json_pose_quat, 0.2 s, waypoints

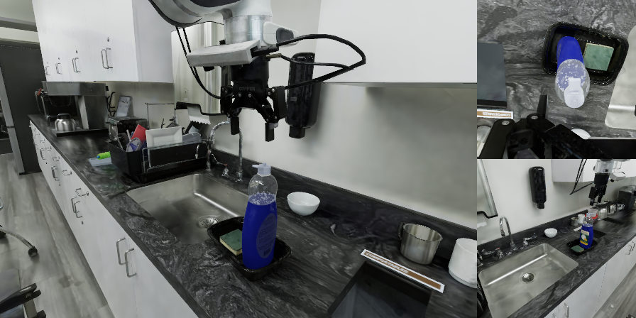R 598 -140 340, 12 0 -99, -8 100 -1, 88. Camera 231 -472 437, 68 68 -28, 72 -70 3
{"arm": {"position": [0.598, -0.140, 0.340], "rotation": [0.062, -0.038, 0.997, -0.002], "gripper": 0.088}}

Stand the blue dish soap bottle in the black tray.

{"arm": {"position": [0.598, -0.140, 0.342], "rotation": [0.062, -0.041, 0.997, -0.002]}}
